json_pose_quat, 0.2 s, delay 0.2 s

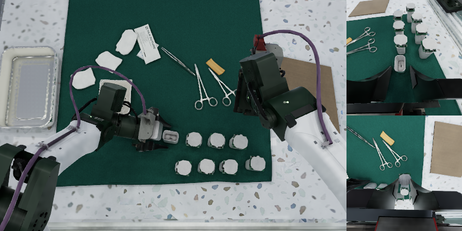R 375 -166 119, 50 -3 -86, -8 -100 -2, 34. L 303 42 28, -12 -92 -37, -99 14 -2, 53. Camera 160 8 843, 24 2 -97, 0 -100 -2
{"right": {"position": [0.375, -0.166, 0.119], "rotation": [0.002, 0.964, -0.043, 0.261], "gripper": 0.034}, "left": {"position": [0.303, 0.042, 0.028], "rotation": [0.418, 0.536, -0.629, 0.375], "gripper": 0.053}}

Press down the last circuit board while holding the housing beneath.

{"right": {"position": [0.286, -0.068, 0.119], "rotation": [0.021, 0.963, -0.082, 0.257], "gripper": 0.023}, "left": {"position": [0.305, 0.043, 0.032], "rotation": [0.520, 0.468, -0.564, 0.439], "gripper": 0.054}}
